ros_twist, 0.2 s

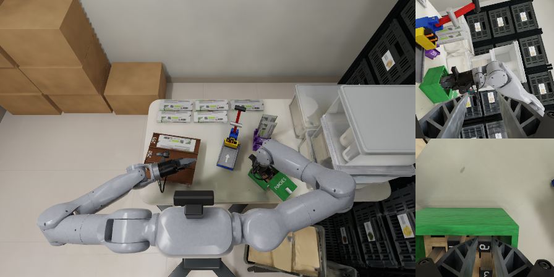R 330 -302 70, 1 3 -100, 74 67 3, 14. L 299 19 279, 28 -96 -2, -18 -7 98, 33. Camera -91 -32 1212, 48 -1 -88, -1 -100 1

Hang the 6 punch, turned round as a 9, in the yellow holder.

right_twist: {linear: {x: 0.002, y: -0.001, z: 0.002}, angular: {x: 0.00, y: 0.00, z: 0.03}}
right_gripper: {position: 0.000}
left_twist: {linear: {x: 0.000, y: 0.000, z: 0.000}, angular: {x: 0.00, y: 0.00, z: 0.00}}
left_gripper: {position: 0.034}
